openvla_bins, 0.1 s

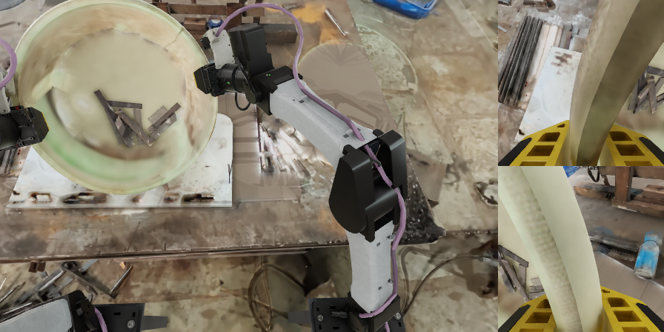R -109 -219 673, -71 -27 65, 69 -47 55, 22. L -430 -81 548, -18 -26 95, 97 -23 12, 21. Camera 701, 7 -48 -88

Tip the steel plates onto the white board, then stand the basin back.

126 130 131 127 128 128 0 126 129 129 129 127 128 0
